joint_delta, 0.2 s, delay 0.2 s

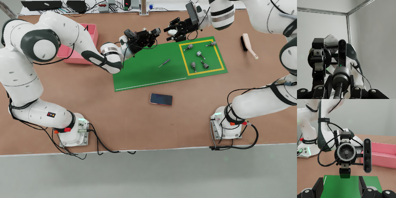R joints 6 1 16 -129 83 112 -128, 428 -110 344, -16 93 -32, 98 18 3, 60. L joints -18 30 -24 -125 -137 86 80, 423 -46 366, 14 -83 54, -9 53 84, 32. Camera -174 26 1018, 31 -2 -95, -4 -100 1

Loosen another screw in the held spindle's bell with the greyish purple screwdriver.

R514510514504533532512499 L500501500501500500500468
